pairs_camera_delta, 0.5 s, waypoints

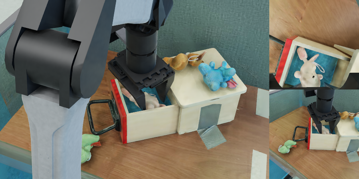R 38 28 806, 0 58 82, 82 -47 33, 46. Camera 652, 0 -72 -69

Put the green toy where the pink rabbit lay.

position x=-10 y=-25 z=-39 rotation rx=-0.1 ry=+2.7 rz=+3.8 grip=-1
